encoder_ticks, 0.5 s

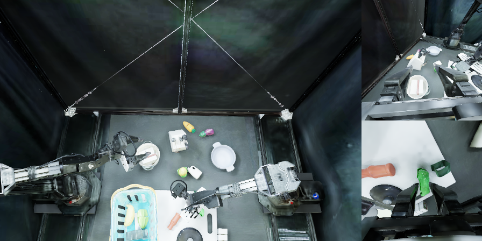R joints 9 22 9 2 65 50, -74 -78 34, 0 -12 -99, 76 -64 8, 31. L joints 21 -37 60 -36 -7 32, 146 151 233, 40 -86 -30, -90 -44 6, 58. Camera -217 43 1210, 45 -4 -89, 0 -100 4
2149,2295,2148,2065,2793,2612,31,2292,1622,2730,1638,1963,2411,58

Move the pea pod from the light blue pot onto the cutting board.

2149,2295,2145,2065,2794,2612,48,2277,1652,2660,1808,2139,2167,48
